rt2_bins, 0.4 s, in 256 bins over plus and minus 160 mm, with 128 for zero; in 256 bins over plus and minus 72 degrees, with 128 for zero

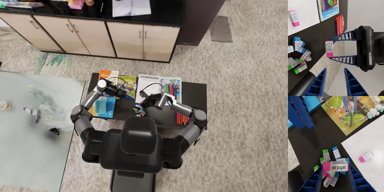R 347 -14 142, 10 53 -84, 83 -51 -22, 44. L 357 70 186, -17 -90 -40, -3 -40 92, 31. Camera 63 -47 1266, 30 2 -95, 10 -100 1

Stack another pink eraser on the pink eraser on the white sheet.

0 129 128 142 136 125 125 171 131 113 126 131 132 129 179
